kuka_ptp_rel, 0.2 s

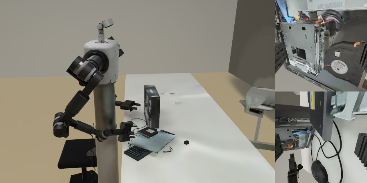R joints -129 90 66 -91 102 24 -45, 224 -3 65, 59 73 -35, -15 -32 -93, 79. L joints -36 -95 81 -99 -146 52 -27, 212 367 119, 95 -30 1, 30 95 1, 80. Camera 425 -1715 1031, -9 93 -34, 99 10 0

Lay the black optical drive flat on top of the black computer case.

R: PTP_REL {A1 2.79, A2 1.80, A3 -0.76, A4 3.30, A5 -1.68, A6 -0.79, A7 0.68}
R: GRIP(80.0)
L: GRIP(79.8)
